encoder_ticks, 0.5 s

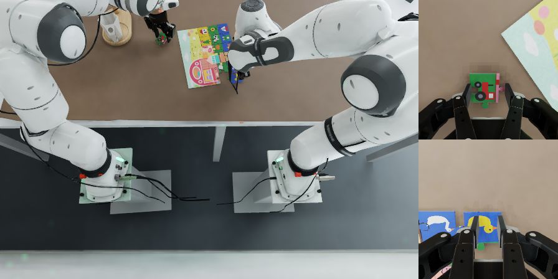R joints 25 -9 7 -148 1 137 112, 357 -175 29, -2 -4 -100, -98 -18 2, 26. L joints -23 16 -4 -115 2 131 1, 551 168 31, 0 0 -100, -45 -89 0, 57. Camera -250 -27 913, 33 -1 -94, 0 -100 1
2334,1949,2132,365,2056,3607,3325,26,1784,2227,1998,742,2072,3542,2064,57

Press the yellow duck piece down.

2320,1919,2108,350,2065,3610,3270,26,1784,2227,1998,742,2072,3542,2064,49
